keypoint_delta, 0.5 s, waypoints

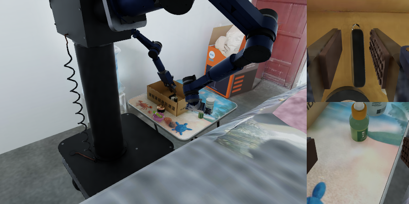R 262 688 1008, 29 67 68, 92 1 -40, 73. L 139 728 1323, 43 89 16, 61 -16 -77, 26. Camera 786, 0 53 85, 100 0 0

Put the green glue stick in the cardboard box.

R498500502496499502504500499 L490442477500502499481509493
